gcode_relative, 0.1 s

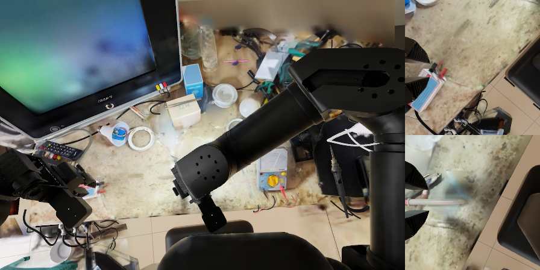R 251 50 78, 12 5 -99, -43 90 0, 28. L 262 348 139, 0 -1 -100, -66 75 -1, 19. Camera 163 21 777, 33 -4 -94, -11 -99 0

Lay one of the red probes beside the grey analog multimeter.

T1 G91 G1 X-0.9 Y-0.5 Z-2.0 A-0.2 B-0.2 C0.2 S27.0
T2 G91 G1 X0.0 Y0.0 Z0.0 A0.0 B0.0 C0.0 S19.3
